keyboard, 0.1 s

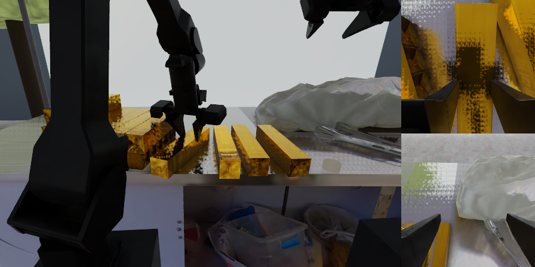R 303 -59 549, -3 64 77, 100 0 4, 86. L -28 191 517, 8 98 19, 92 0 -39, 34. Camera 231, 0 33 94, 100 0 0

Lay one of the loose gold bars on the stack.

L> r7 x3
